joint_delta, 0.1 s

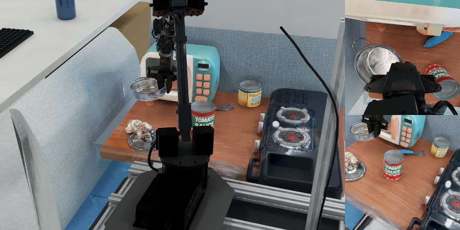R joints 25 31 -6 1 64 14, 362 167 96, -2 1 -100, 17 -99 -1, 9. Camera -763 -232 673, 83 28 -49, 32 -95 0

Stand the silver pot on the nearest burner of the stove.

R500497500493502503491
